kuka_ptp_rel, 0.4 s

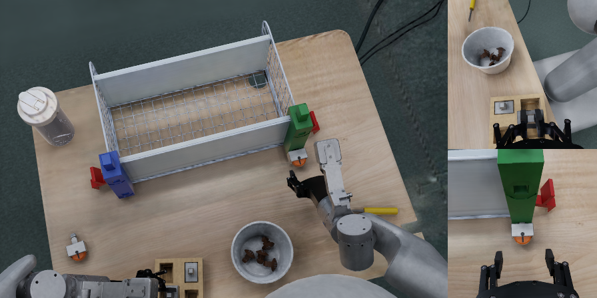R joints -12 36 -36 -114 52 23 -47, 374 -178 82, 72 0 -70, 0 -100 0, 60. L joints -64 74 113 -105 -28 -18 -42, 199 163 132, -18 -74 -65, -97 24 0, 12. Camera 110 77 1217, 30 -8 -95, -25 -97 0

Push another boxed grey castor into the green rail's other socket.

R: GRIP(59.9)
L: PTP_REL {A1 12.51, A2 -6.00, A3 -14.49, A4 4.59, A5 -17.14, A6 -19.80, A7 -7.95}
L: GRIP(0.0)
